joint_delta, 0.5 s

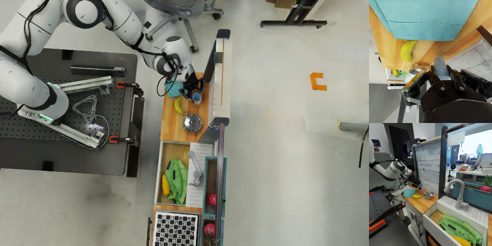R joints 61 78 -41 -95 5 161 100, 643 149 59, 38 -50 -78, 82 57 4, 46. Camera 620 -272 1318, -2 22 -98, 99 10 0

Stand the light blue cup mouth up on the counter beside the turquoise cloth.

R482521512516486504491460
